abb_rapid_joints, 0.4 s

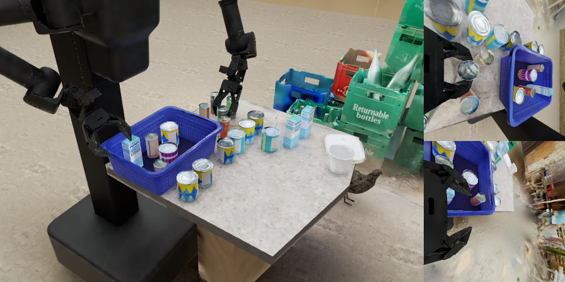R joints 75 -30 21 -127 -15 -15 -28, 96 -175 155, 77 7 -64, -3 -99 -14, 90. L joints -26 84 -88 -89 15 -28 -25, 165 339 60, 0 -59 -81, -100 0 0, 49. Camera 873 -823 865, -45 69 -57, 84 55 0
T_ROB_R: MoveAbsJ [74.8,-30.1,20.7,-127.2,-14.9,-14.9,-27.9], vmax, fine, tool0;
T_ROB_R: g_MoveTo 90.1;
T_ROB_L: MoveAbsJ [-25.9,83.8,-88.3,-88.8,14.7,-27.6,-25.4], vmax, fine, tool0;
T_ROB_L: g_MoveTo 49.4;

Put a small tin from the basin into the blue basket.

T_ROB_R: g_MoveTo 90.0;
T_ROB_L: MoveAbsJ [-26.8,91.3,-87.0,-97.9,16.0,-25.5,-27.5], vmax, fine, tool0;
T_ROB_L: g_MoveTo 7.3;
